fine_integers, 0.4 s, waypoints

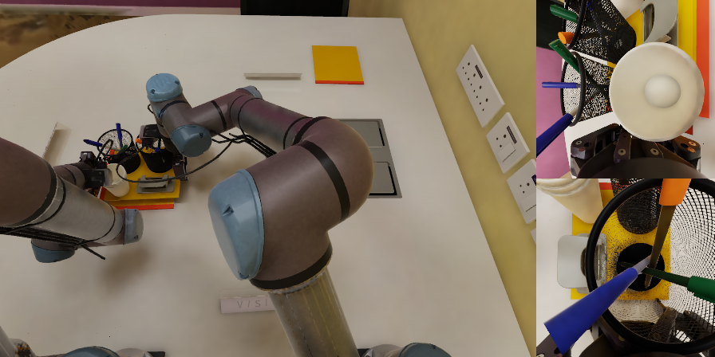R 557 217 23, -1 2 -100, 100 5 0, 88. L 528 450 37, 64 2 -77, -77 -4 -64, 0. Camera -10 5 857, 53 -3 -85, -2 -100 3
55713,21729,2251,-21527,-22660,-147,8760,52758,45038,3740,-18605,17713,-6499,0

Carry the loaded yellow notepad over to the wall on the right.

53253,16779,2864,-22678,-21531,-360,8760,52774,39384,4003,-17697,18915,-7060,0
